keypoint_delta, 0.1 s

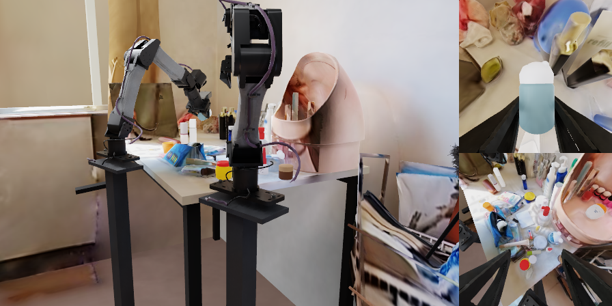R 42 20 1113, 7 70 71, 99 1 -10, 76. L -126 177 1734, 27 71 65, 91 4 -42, 43. Camera 305, 0 20 98, 100 0 0

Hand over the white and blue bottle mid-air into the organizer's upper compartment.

R500500502506503498497502498 L501491462522460515558454518
